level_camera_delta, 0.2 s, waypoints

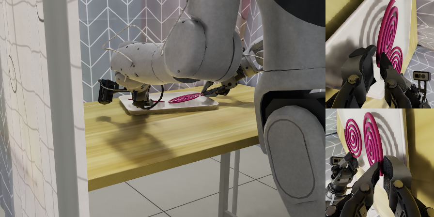R 137 278 1245, -82 56 6, 56 83 -4, 4. L -56 278 1151, 9 57 82, 6 -82 56, 4. Camera 313, 0 26 97, 100 0 0

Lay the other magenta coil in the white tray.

R502507500500500499496 L500506500500500500496
